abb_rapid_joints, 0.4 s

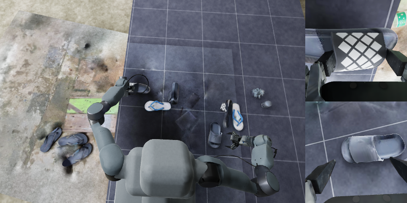R joints -90 24 31 60 8 33 -67, 202 -565 152, 9 46 -89, 98 -20 -1, 100. L joints 3 -59 60 -46 77 -41 21, 631 289 110, 27 -1 -96, 0 100 -1, 80. Camera 70 49 1541, 30 1 -95, 5 -100 1
T_ROB_R: MoveAbsJ [-89.5,23.9,31.4,59.8,8.2,33.4,-66.6], vmax, fine, tool0;
T_ROB_R: g_MoveTo 100.5;
T_ROB_L: MoveAbsJ [3.3,-59.0,60.0,-46.3,76.5,-40.5,20.6], vmax, fine, tool0;
T_ROB_L: g_MoveTo 79.9;

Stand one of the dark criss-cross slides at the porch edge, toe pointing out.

T_ROB_R: MoveAbsJ [-79.2,31.7,24.0,55.2,-0.5,32.8,-63.5], vmax, fine, tool0;
T_ROB_R: g_MoveTo 101.4;
T_ROB_L: MoveAbsJ [4.5,-64.4,65.3,-36.0,77.9,-36.7,12.7], vmax, fine, tool0;
T_ROB_L: g_MoveTo 39.6;
